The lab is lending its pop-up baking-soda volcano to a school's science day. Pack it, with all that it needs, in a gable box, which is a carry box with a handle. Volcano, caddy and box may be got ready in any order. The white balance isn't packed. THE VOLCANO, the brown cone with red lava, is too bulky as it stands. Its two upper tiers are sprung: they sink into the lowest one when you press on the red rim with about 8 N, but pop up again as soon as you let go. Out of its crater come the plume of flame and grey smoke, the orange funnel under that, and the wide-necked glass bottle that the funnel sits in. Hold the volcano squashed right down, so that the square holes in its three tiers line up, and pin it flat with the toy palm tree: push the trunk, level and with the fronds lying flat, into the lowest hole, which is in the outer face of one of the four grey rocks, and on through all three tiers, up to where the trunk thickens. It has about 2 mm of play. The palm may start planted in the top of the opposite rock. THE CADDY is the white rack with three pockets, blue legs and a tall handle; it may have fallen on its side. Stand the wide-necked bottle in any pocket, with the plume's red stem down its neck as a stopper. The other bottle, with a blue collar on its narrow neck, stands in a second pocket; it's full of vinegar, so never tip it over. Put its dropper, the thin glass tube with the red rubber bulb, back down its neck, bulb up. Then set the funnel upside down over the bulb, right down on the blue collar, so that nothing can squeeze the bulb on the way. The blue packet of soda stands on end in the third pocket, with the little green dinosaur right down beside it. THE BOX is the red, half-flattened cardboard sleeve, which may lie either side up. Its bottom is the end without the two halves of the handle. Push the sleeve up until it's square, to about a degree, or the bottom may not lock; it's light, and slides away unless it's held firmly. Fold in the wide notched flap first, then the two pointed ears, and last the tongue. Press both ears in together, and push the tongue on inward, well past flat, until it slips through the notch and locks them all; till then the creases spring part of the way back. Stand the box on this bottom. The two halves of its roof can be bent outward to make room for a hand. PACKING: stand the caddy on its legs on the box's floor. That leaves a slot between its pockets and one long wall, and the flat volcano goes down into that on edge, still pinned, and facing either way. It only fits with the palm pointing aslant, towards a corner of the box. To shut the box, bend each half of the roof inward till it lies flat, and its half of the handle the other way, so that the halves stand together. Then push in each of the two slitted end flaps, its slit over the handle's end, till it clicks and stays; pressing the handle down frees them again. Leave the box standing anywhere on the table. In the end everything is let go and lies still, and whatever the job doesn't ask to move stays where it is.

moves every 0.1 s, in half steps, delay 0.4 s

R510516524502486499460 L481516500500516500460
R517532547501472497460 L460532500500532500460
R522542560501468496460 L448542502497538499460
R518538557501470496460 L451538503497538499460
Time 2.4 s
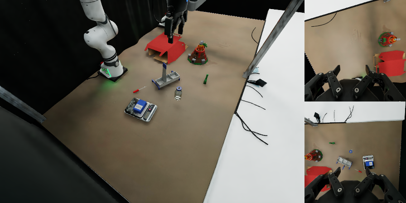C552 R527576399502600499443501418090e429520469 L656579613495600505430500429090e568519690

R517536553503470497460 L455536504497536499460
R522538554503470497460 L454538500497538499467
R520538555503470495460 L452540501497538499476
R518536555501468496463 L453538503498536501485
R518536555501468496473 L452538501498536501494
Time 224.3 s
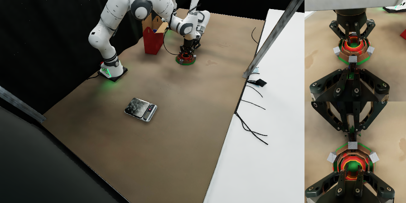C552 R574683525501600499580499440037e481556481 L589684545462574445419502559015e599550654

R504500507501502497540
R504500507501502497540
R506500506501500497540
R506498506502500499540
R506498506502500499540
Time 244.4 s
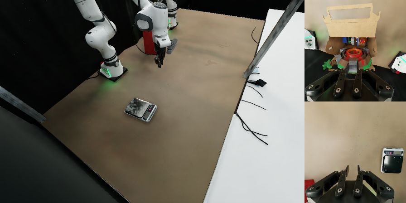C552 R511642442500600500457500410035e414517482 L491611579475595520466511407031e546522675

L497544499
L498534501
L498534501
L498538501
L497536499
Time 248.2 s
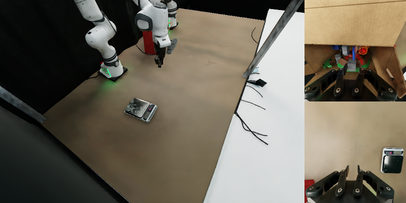C552 R511642442500600500457500410035e414517482 L490639579474595520465510407045e545525667

L503422501
L503422501
L503426501
L503428501
L502450508495510497491
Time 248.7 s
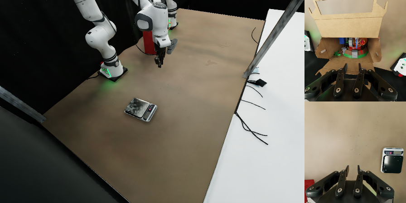C552 R511642442500600500457500410035e414517482 L489618579474594520465510407045e546522674

L502470514489520499491
L502492520484526501493
L504498520481530500500
L505502523479532500500
L503502522481532500500
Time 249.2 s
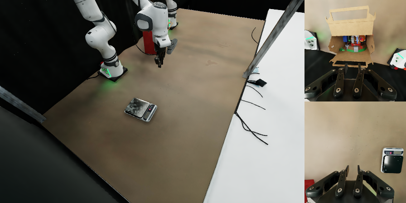C552 R511642442500600500457500410035e414517482 L490601580475595519460508408039e547521679

L505502522481530500500
L504502520479532500500
L503502522479532500500
L505504523480532498500
L503502522482532495500
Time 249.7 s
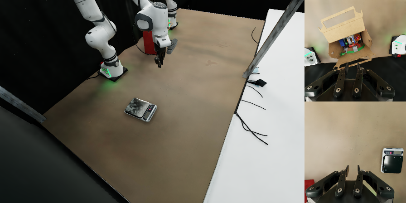C552 R511642442500600500457500410035e414517482 L490600585478597510438494422035e547518689

L502502520481532493500
L503502522481532493500
L505502522482532495500
L505502522482532495500
L504502520482530495500
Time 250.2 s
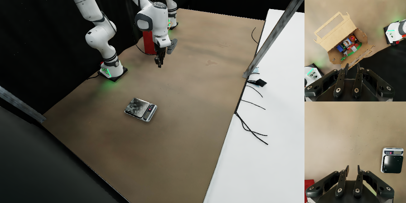C552 R511642442500600500457500410035e414517482 L490600591480598497415482450035e549517703

L502502520483530493500
L502502520484530490500
L504502518486528490500
L504502518486526490500
L504502518484526490500
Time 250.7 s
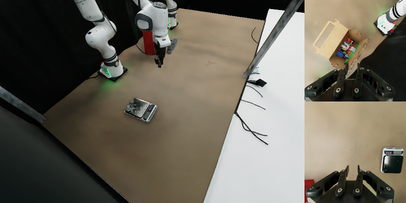C552 R511642442500600500457500410035e414517482 L491600596482597486404480481035e551518714

L504502518484526490500
L504502518487524492500
L505502515489522491500e519506521
L502500512491516492500e518506515
L502500512491516492500
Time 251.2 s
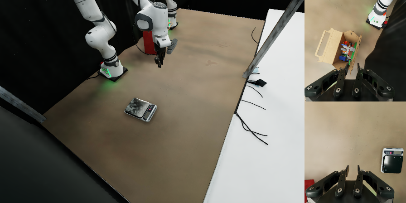C552 R511642442500600500457500410035e414517482 L491600601486596477401488510035e553520723

L504500511489520493500
L504502511490518495500
L504502507495508497500
hold
hold
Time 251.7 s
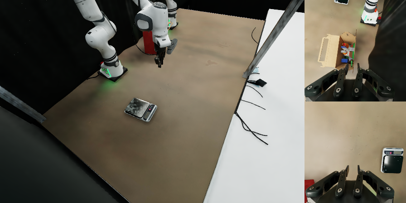C552 R511642442500600500457500410035e414517482 L491600604488595471405497530035e557521729

hold
hold
hold
hold
hold
hold
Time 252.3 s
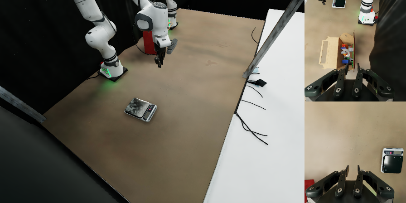C552 R511642442500600500457500410035e414517482 L492601605487594468406499535035e559522731

R503500503e504500499
R511502513506498504500e517500493
R522502529515494508500e534502483
R536502545523488512500e557506473
R546500557530486514500e571510471
R551500574535482516500e581516472
R560496590541478516500e595524474
R565492605545474515500e603532480
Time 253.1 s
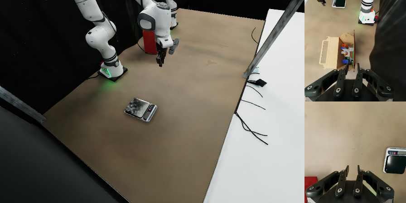C552 R514643446496600507461505408035e419518480 L492601605488594468406499535035e559522731

R568488619550472513500e608542488
R566482628552468511500e611552498
R564478633555466508500e611562506
R560474640557464507500e609572518
R550472642556462505500e603580528
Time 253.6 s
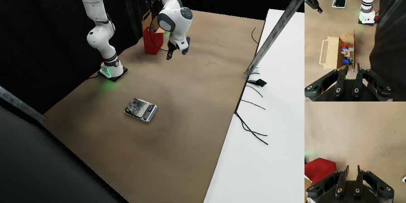C552 R528642470479590538477533409035e442524474 L492601605488594468406499535035e558522731

R540472638553460502500e593584535
R526470632552462498500e579584542
R514468622550462499500e567584544
R501474607547464497500e556584545
R492478593541466497500e547580542
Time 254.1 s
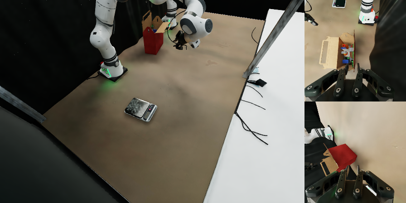C552 R542637508455560567502575434035e468541478 L492601605488594468406499535035e558522731

R485482576535472499500e533568538
R484484560529476499500e524556530
R487490538523482499500e517544522
R492494520512490498500e509526514
R497496505e502508506
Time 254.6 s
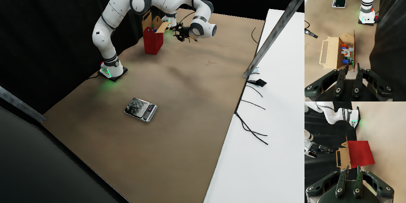C552 R542631536435533569519594473035e483560488 L492601605488594468406499535035e558522731

hold
hold
hold
hold
hold
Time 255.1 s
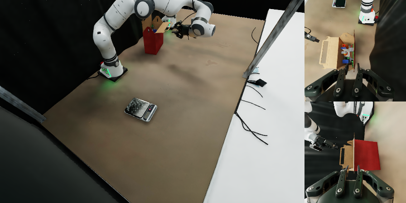C552 R539628546427522564522597492035e487569493 L492601605488594468406499535035e558522731

hold
R483504514 L497516497
R472506524 L496526493499500496500
R469510529 L493532492
R486506515 L496514495
R492504507 L501510496
R490506507 L501510496
R485506513 L498516494
R489504512 L499510496
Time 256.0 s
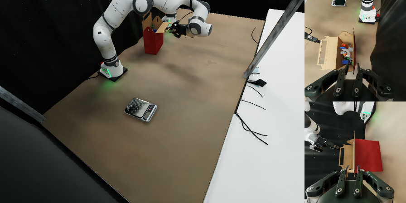C552 R535629550426522564522597492035e484564496 L491605604489594468406501535035e557521729

R492502507 L501508496
R494504506 L501508496
R490506509 L498512494
R489506512 L498514494
R494502506 L499508498
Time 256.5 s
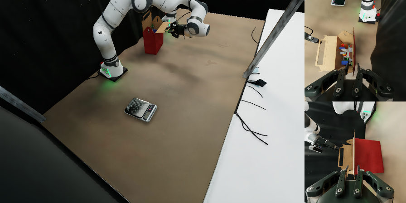C552 R532630553426522564522597492035e482562498 L490608604489594468406501535035e556521727

hold
R502500499500500500465 L500498500498500501465
R501502502500500500465 L502498499498500501465
R501502502500500500468 L502500499500500500467
R501502502500500500478 L502500499500500500477
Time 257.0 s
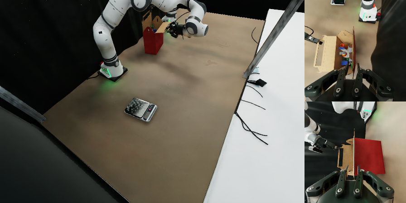C552 R530631554426522564522597492035e481560499 L490610603489594468406501535035e555520726

R500500500500500500488 L500500500500500500486
L500500500500502500495
hold
hold
hold
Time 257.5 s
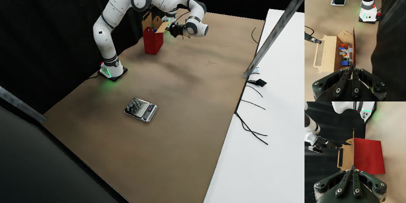C552 R530631554427522564522597491004e481560499 L490610603489594468406501535004e555520726

hold
R500492500499500496496 L502500499499500498497
R501486502497500490496 L504500499
R495474504493500483496 L508500498499500496497
R490468503491502480496 L511502496498500494497
R485466505491502478496 L515502495498498492497
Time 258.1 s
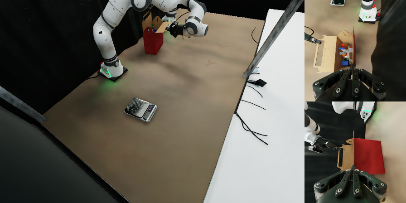C552 R530631554427523564522597491004e480559499 L490610603489594468407501536003e556520726

R485470505490502476496 L515504495498498492497
R481472506490502476496 L515504495498498494497
R477472507490502476496 L515506495498500494497
R473474509493502477496 L513508496498500492497
R473474509493500477496 L513508496498500492497
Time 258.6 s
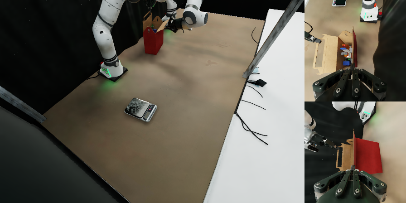C552 R528624555430536562536592486004e473549500 L492610602492594467407505536003e555520726

R471478509493500477496 L513508496498500494497
R470478510490502476496 L513510496498500494497
R465482509490502476496 L513512496498500494497
R464484512493502477496 L511512496498498492497
R464486512493502479496 L511514496498498494497
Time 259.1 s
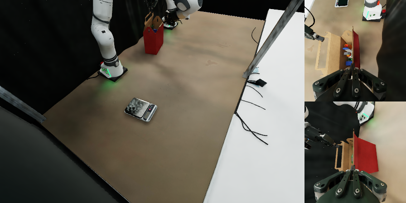C552 R522617558442557558557579479004e455532499 L495611601497594465407511535003e554520726

R466488511493502477496 L510514497498498494497
R461492510491502478496 L510514497498500494497
R460496513491502478496 L509514495498500492497
R462500512493502477496 L510514497498498492497
R464502514493502477496 L510516497498498494497
